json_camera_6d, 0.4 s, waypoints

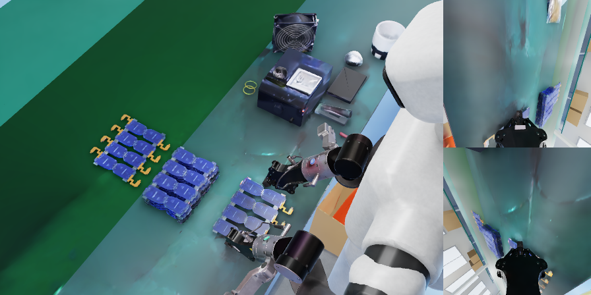R 113 84 1189, -62 26 74, 65 70 30, 0. L 19 214 1099, -48 9 87, -68 -66 -31, 0. Camera 1040, -1 -58 -82
{"right": {"position": [0.113, 0.084, 1.189], "rotation": [0.447, -0.663, 0.600, 0.646, 0.703, 0.297], "gripper": 0.000}, "left": {"position": [0.019, 0.214, 1.099], "rotation": [-0.552, 0.744, -0.377, -0.682, -0.663, -0.310], "gripper": 0.000}}

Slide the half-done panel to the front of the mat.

{"right": {"position": [0.114, 0.092, 1.191], "rotation": [0.450, -0.655, 0.607, 0.646, 0.708, 0.285], "gripper": 0.000}, "left": {"position": [0.023, 0.216, 1.105], "rotation": [-0.562, 0.743, -0.363, -0.681, -0.665, -0.307], "gripper": 0.000}}
